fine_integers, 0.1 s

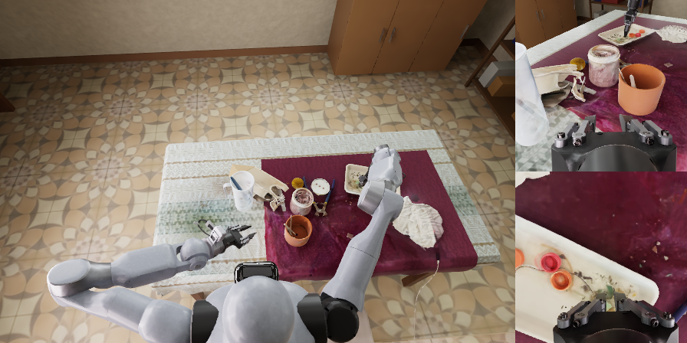R 608 -543 37, 17 3 -99, -18 98 0, 12. L 368 1 148, 47 -67 -57, -82 -57 0, 35. Camera -97 5 1281, 55 -3 -83, -7 -100 0
60755,-54307,3725,-2689,29607,269,1204,36830,149,14845,21785,-11425,11370,3498

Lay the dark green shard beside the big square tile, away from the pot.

60904,-54306,5454,-2698,29552,245,0,36825,154,14828,21775,-11444,11370,3580
